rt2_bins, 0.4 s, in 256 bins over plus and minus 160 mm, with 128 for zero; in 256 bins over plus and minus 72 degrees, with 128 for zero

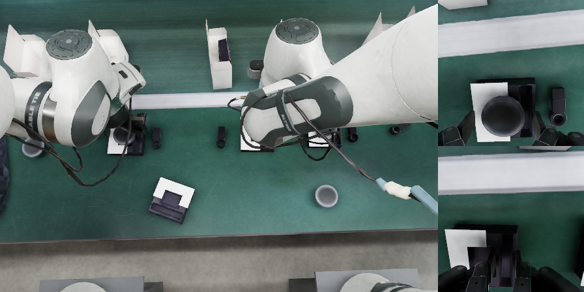R 407 -123 22, -15 0 -99, -4 -100 0, 29. L 408 234 36, -7 1 -100, -10 -99 0, 76. Camera 120 11 852, 29 -1 -96, -3 -100 0

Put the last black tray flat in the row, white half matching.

0 125 127 145 128 128 128 142 121 123 153 127 128 117 47
